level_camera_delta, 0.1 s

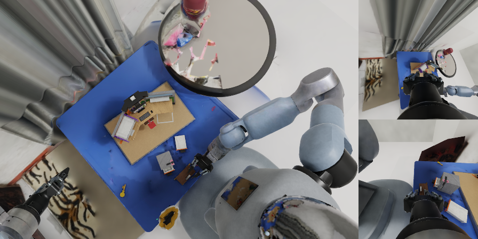R 54 1272 -49, -50 70 -51, -72 -1 70, 25. L -327 833 -21, 15 82 56, 78 -44 45, 16. Camera 1304, 0 99 15, 100 0 0

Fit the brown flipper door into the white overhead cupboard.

R497508496500500500499 L500500500500500500500
